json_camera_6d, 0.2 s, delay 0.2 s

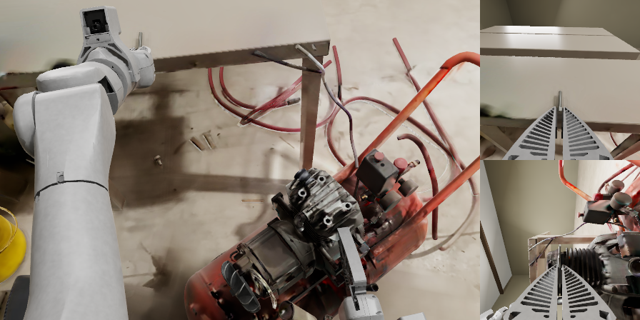R 190 139 733, -10 -84 53, 10 52 85, 4. L -193 -204 765, -2 -41 91, 99 -13 -4, 10. Camera 1353, -10 -50 -86
{"right": {"position": [0.190, 0.139, 0.733], "rotation": [0.990, -0.138, -0.029, 0.097, 0.517, 0.850], "gripper": 0.004}, "left": {"position": [-0.193, -0.204, 0.765], "rotation": [-0.132, -0.902, -0.412, 0.991, -0.128, -0.037], "gripper": 0.010}}

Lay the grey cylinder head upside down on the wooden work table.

{"right": {"position": [0.190, 0.138, 0.733], "rotation": [0.990, -0.139, -0.029, 0.098, 0.518, 0.850], "gripper": 0.000}, "left": {"position": [-0.193, -0.205, 0.764], "rotation": [-0.131, -0.900, -0.415, 0.991, -0.129, -0.035], "gripper": 0.030}}
